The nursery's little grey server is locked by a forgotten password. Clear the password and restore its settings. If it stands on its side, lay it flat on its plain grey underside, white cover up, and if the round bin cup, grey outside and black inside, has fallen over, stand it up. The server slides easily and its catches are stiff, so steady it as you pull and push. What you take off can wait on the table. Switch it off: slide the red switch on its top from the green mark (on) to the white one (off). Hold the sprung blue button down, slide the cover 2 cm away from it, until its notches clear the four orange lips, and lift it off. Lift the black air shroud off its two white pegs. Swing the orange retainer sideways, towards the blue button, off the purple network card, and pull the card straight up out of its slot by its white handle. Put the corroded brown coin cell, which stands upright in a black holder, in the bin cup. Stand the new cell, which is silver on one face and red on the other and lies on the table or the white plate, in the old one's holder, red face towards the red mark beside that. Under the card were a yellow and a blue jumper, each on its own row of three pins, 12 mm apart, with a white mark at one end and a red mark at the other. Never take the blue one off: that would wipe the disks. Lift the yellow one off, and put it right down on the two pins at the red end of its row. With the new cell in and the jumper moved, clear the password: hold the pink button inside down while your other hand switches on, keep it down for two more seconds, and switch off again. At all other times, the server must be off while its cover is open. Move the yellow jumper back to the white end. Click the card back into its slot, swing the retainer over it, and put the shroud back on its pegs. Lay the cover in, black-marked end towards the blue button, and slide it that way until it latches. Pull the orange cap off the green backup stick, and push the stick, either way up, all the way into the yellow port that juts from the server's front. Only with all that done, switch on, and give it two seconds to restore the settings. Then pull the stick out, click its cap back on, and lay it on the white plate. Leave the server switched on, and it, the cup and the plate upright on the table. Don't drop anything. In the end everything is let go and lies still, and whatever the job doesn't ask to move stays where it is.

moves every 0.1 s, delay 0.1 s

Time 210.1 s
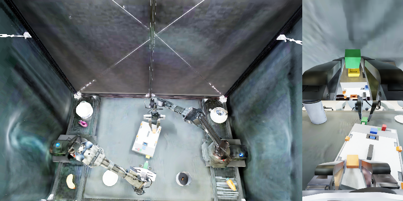C563 R511793339500552415600500500024 L497800281509590544597502475024

R503507505 L499501498
R503507505
R503507505
R503507506
R500499504 L500486500
R497492500 L500471500
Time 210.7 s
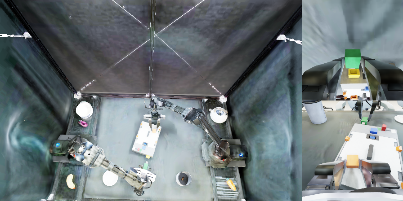C563 R511793339500553415600499499024 L496799281508589544597503475024

R498478500 L503463502500497499490
R498463499 L507459504499495498490
R494462486501497502490 L512467509499490498490
R490464472501495504490 L515474515499485498490
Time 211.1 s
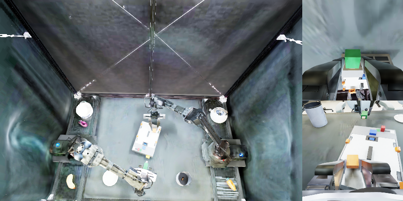C563 R510787338501553415600497499024 L498788281506589544598502482024

R491475472501495503490 L513484516500487499490
R490481465501494502490 L512490516500487499490
R490486461500494501490 L512491513500488499490
R489488457500493502490 L512490513499487499490
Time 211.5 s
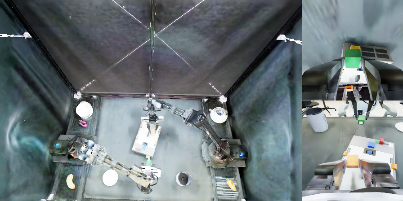C563 R507783329506554416600498505024 L502785285501589545600501495024

R492489466500494502490 L509492511499490499490
R494489470500496502490 L509493514500490499490
R495489473500497501490 L509493514500490499490
R495489474 L508492514500490499490
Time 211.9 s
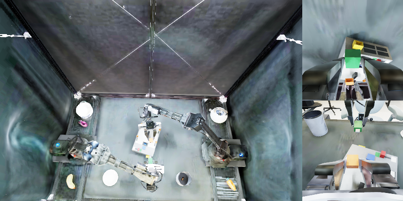C563 R505783318511554416599498512024 L505783288496589545600501509024

R496489478500498502490 L507493512500493499490
R498489480 L504495513500495500490
R501490484 L502496514499497499490
R501490485 L501496514
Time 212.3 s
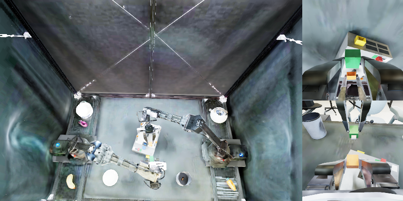C563 R504783313512554417599497513024 L506782291493589544599501513024

R500490488 L501496512
R500490491 L499494511
R500490493 L499493512
R500490495 L499492513
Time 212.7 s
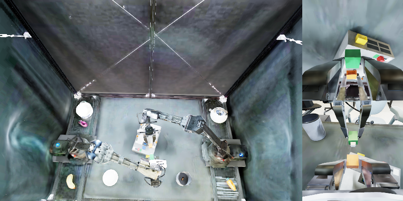C563 R505783311512554417599497513024 L506783293493589544599501514024

R500490495 L499492514
R500490495 L499492512
R500490494 L499491509
R500493496 L500491507
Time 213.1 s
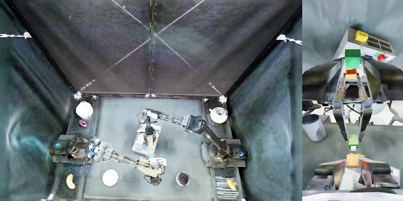C563 R505781311512554417599498513024 L506783295493589544599501515024

R499496498 L500491506
L500492506
L500492506
L500494505
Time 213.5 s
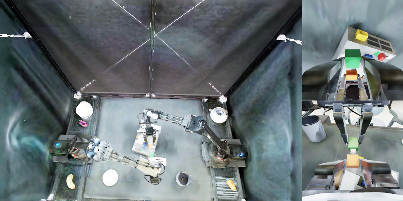C563 R504781310511554416599499513024 L506782296493590544599500515024

L500496503
hold
hold
hold
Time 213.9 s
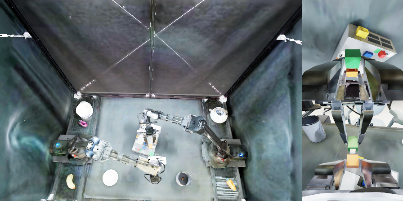C563 R504781310511554416599499513024 L506781297494590544599500515024

L500499503501500501490
L500499506
L500500509501499502490
L500500510
L500500507
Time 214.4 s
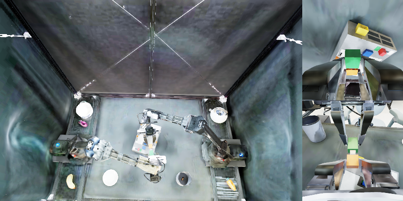C563 R504781310511554416599499513024 L505781299492589545599502515024

L500501507500500501490
L500500508500500502490
L499500509
L500500506
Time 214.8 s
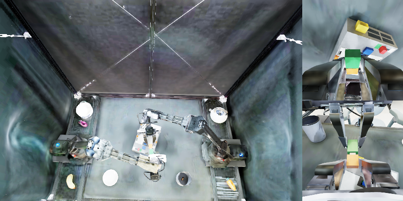C563 R504780310511554416599499513024 L505781301491589545599503514024

L500500504
L500500504
L500500504
L500500504
L500500504
L501500504
L501500503
L501500503
L501500502
hold
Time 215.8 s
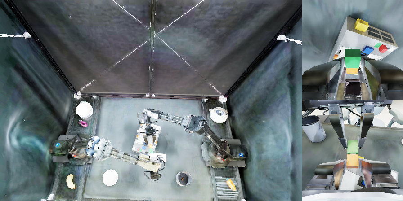C563 R504780310511554416599500513024 L505781301490589544599503515024

hold
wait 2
R501501497 L501502503
R500500495500499499490 L501501505500499500490
R500501493 L501502507
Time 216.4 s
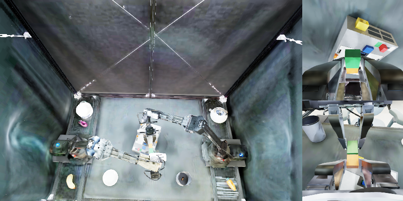C563 R504780310511554417599500513024 L505781302490589544599503515024

R501501492499498498490 L501502507499499500490
R500501492 L501502507
R500500492 L500502506
R499500491 L500502505
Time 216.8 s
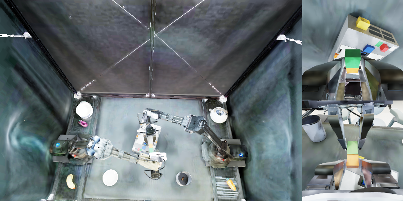C563 R505780310512554417599499513024 L505781302490589544599503516024

R499500491 L500502505
R499500491 L500502505
R499501491 L499503505
R499501491 L499503505
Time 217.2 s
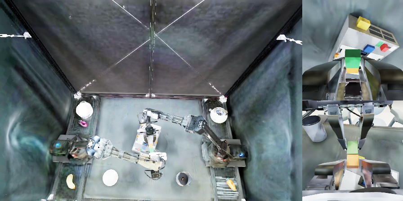C563 R505780310512554417599499514024 L506780302491589544599503516024

R499501492 L499502506
R499501491 L499503506
R499501492 L499502506
R499500497499499499517 L499502506
R500499502499499499517 L499502506
R500499502499499500512 L499502505
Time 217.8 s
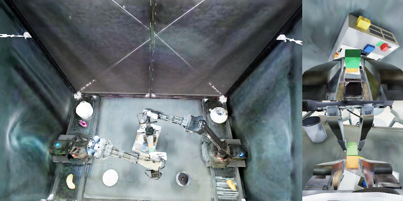C563 R505779308515554417599498516039 L506780306490589544598503518024

R500502510 L498502495
R497498524 L498502491
R496493538 L499501492
R497494535500503500500 L500500492
